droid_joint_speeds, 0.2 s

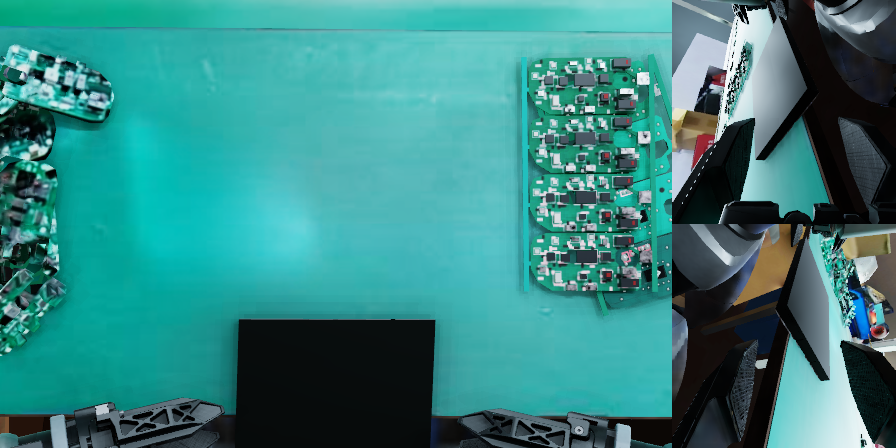R joints 24 -57 23 1 -83 -54 -44, 34 -102 17, 20 94 -27, 47 15 87, 51. L joints 28 46 -1 -1 93 -72 38, 38 98 14, 19 -94 -28, -46 17 -87, 54. Camera 154 9 694, 6 -1 -100, 0 -100 1

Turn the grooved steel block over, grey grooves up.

[0.00, 0.02, 0.01, -0.04, 0.06, -0.02, 0.12, 0.39, 0.02, -0.04, 0.00, -0.04, -0.06, -0.01, -0.12, 0.35]
